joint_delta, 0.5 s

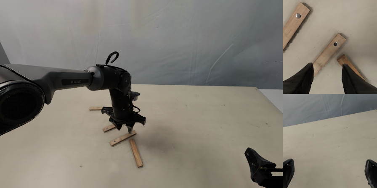R joints -4 0 1 1 22 9, 176 -307 178, 95 -7 -31, -12 -98 -17, 100. L joints -32 122 -91 -4 61 -9, 352 59 60, 0 -6 -100, -36 -93 6, 39. Camera -1 5 507, 78 -1 -63, 1 -100 2

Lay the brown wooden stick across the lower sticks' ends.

L429475545513495187501
